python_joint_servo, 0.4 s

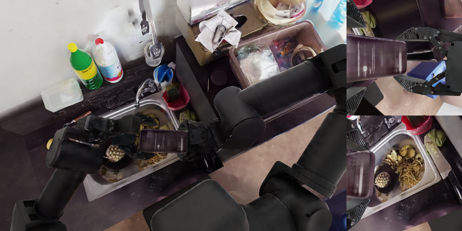R joints 51 -125 -65 -144 47 -48 39, 284 -90 323, 28 30 -91, -86 49 -10, 81. L joints -53 38 -48 -121 15 43 -84, 325 -18 333, -34 -62 -71, -87 49 -1, 97. Camera 158 2 1134, 26 -13 -96, -45 -89 0
right.servo_j([0.892, -2.187, -1.126, -2.520, 0.828, -0.842, 0.675])
right.gripper.move(0.081)
left.servo_j([-0.920, 0.668, -0.846, -2.117, 0.263, 0.746, -1.462])
left.gripper.move(0.097)

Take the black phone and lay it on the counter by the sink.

right.gripper.move(0.068)
left.servo_j([-0.927, 0.673, -0.870, -2.118, 0.273, 0.741, -1.440])
left.gripper.move(0.098)
